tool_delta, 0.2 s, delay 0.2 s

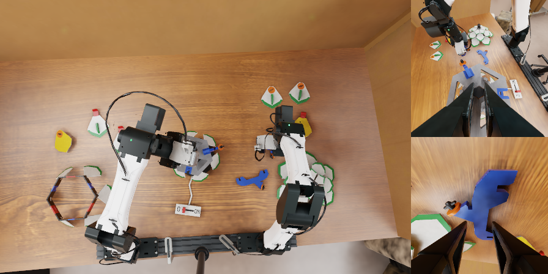R 306 1095 98, 23 97 -11, 3 11 99, 42. L -30 861 51, 73 66 -17, -24 2 -97, 16. Camera 1115, 1 99 12, 100 -1 0

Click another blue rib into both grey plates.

R500500500500500500458 L498493502499504498484
